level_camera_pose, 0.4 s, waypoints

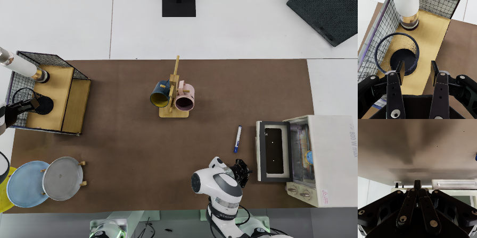R 352 837 -132, 82 57 1, -1 -1 100, 0. L -536 592 150, -15 82 55, 96 0 27, 45. Camera 882, 1 99 15, 100 -1 0
R588709217582557501499499600000 L366648288485582555596500527045

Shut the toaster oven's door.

R595713217582557499501500600000 L366648288484582555596500527045
